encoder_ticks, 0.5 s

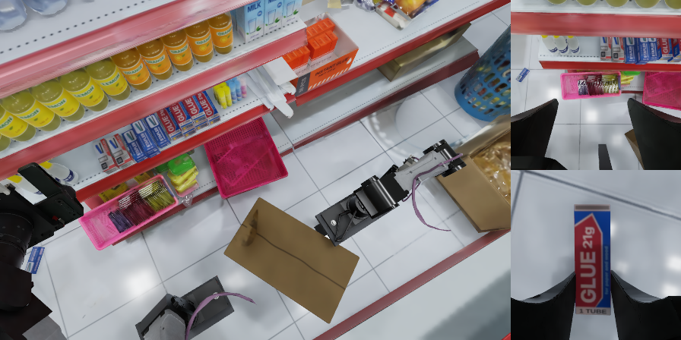R joints -92 194 82 64 -14 -14, 20 -651 27, 22 -66 -72, -95 -31 -1, 39. L joints 17 58 76 -51 14 10, 276 319 732, 84 1 -54, 1 -100 -1, 87. Camera 14 59 1154, 30 -17 -94, -50 -87 0
1005,4250,2981,2777,1891,1889,39,2246,2710,2910,1466,2208,2159,87

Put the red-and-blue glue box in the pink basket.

1007,4154,2890,2789,1897,1892,33,2246,2710,2910,1466,2208,2159,87
